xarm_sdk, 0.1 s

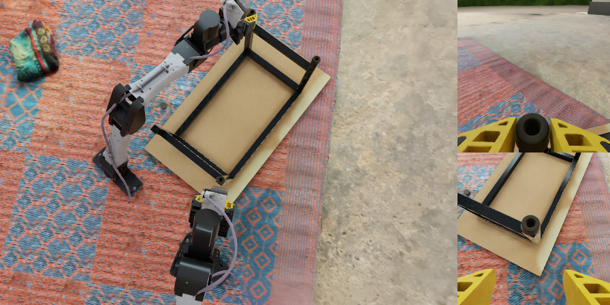R 159 -128 341, 60 35 -72, 51 -86 0, 55. L 648 189 300, 97 -17 -17, -17 -99 0, 24. Camera 147 -187 1366, 13 12 -98, 69 -73 0
right.set_servo_cartesian([159.2, -128.1, 341.3, 180.0, -43.8, 30.4])
right.set_gripper_position(494)
left.set_servo_cartesian([648.3, 189.4, 300.0, -179.3, -80.3, -10.5])
left.set_gripper_position(213)

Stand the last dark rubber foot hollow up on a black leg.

right.set_servo_cartesian([159.4, -128.1, 341.4, 179.9, -43.8, 30.5])
right.set_gripper_position(508)
left.set_servo_cartesian([648.7, 189.2, 299.5, -179.6, -80.2, -10.2])
left.set_gripper_position(138)
